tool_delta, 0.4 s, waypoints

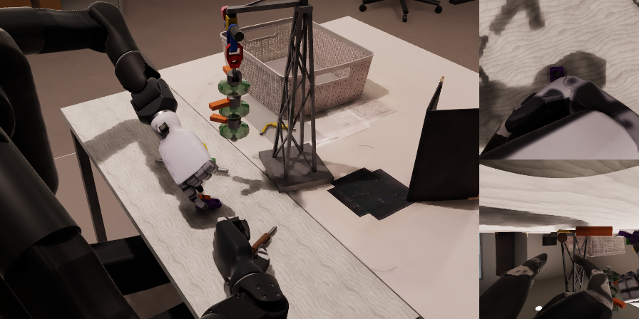R 15 644 652, 49 36 79, -85 1 53, 34, tips 6 92 171, 8 147 179, -12 101 122, -23 102 121, -37 101 123. L -83 652 792, 20 98 4, 24 -1 -97, 44, tips 29 101 164, 31 167 168, 30 111 106, 50 114 101, 65 118 97. Camera 683, -1 58 82, 100 1 0

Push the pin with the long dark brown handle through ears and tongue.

R500503501500500500498t500500500i500500500m500500500 L497500512500499500498t500500500m500500500
